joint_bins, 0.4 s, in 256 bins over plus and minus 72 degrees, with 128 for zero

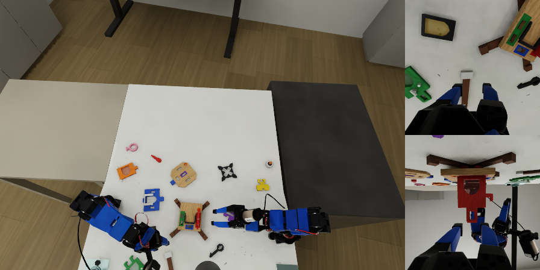R joints 14 -39 82 -27 92, 1 -73 106, 3 97 -25, -100 4 1, 27. L joints 17 -10 17 64 52, -90 94 85, -13 -29 -95, 44 -87 21, 30. Camera -90 -19 824, 47 2 -88, 8 -100 2

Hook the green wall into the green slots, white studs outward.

128 81 104 224 128 61 157 176 79 150 189 68
